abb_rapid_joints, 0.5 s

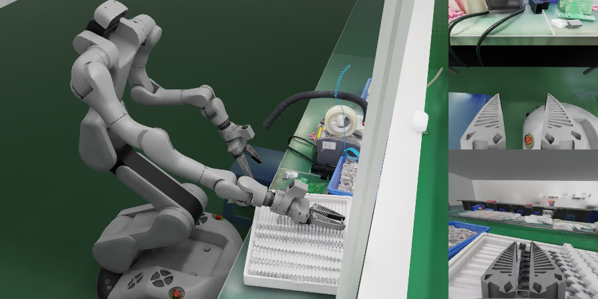R joints -29 -8 -33 -32 25 7 -1, 727 -150 92, 95 16 -26, 18 -98 7, 36. L joints 91 4 -4 -123 -2 67 -4, 310 270 -89, 58 0 -82, 0 -100 0, 119. Base. Camera 800 -1499 1270, -28 78 -56, 94 34 0
T_ROB_R: MoveAbsJ [-28.8,-8.4,-33.4,-32.0,25.3,6.5,-1.3], vmax, fine, tool0;
T_ROB_R: g_MoveTo 35.6;
T_ROB_L: MoveAbsJ [90.8,3.8,-4.5,-122.9,-1.7,67.0,-4.0], vmax, fine, tool0;
T_ROB_L: g_MoveTo 118.9;
Set_base [0.0,0.0,0.0];

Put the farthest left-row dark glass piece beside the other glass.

T_ROB_R: MoveAbsJ [-31.2,-11.7,-31.1,-44.2,28.6,-4.8,-1.9], vmax, fine, tool0;
T_ROB_R: g_MoveTo 35.0;
T_ROB_L: g_MoveTo 118.8;
